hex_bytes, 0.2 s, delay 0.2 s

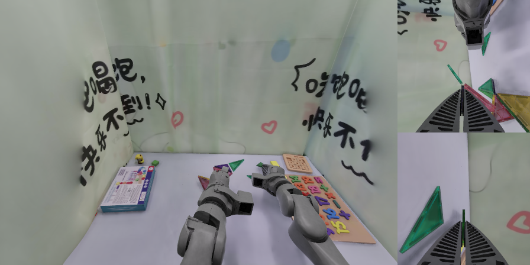R 325 547 603, 13 40 91, 6 -92 39, 5. L 105 438 468, 28 30 91, -12 95 -28, 4. Base. Camera 584, 0 50 87, 100 0 0

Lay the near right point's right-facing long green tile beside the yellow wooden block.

8188017FE800800800CC4800800800800800800FFF800800800
